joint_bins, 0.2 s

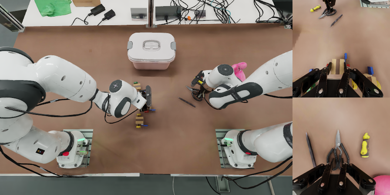R joints 21 8 6 -160 -10 169 -11, 322 -339 16, 0 0 -100, 76 -66 0, 25. L joints -23 24 -41 -144 -31 186 61, 241 39 51, 0 -43 -90, -100 -2 0, 43. Camera -8 36 932, 32 1 -95, -1 -100 -1

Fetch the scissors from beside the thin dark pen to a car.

128 128 128 128 128 128 128 0 128 128 128 128 128 128 128 12
